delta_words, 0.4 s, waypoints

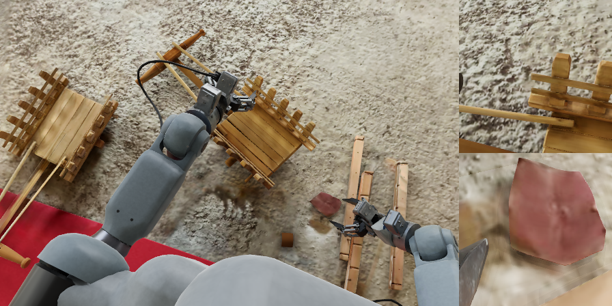R 324 1167 171, -54 74 39, 58 0 81, 78. L 27 949 486, 41 56 72, 86 2 -51, 101. Camera 1196, 0 96 29, 100 0 0

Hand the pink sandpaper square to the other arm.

R left 12 down 14 away 12 tipaway 0 open 1 L up 10 near 30 tipnear 1 cw 8 tipleft 2 close 22
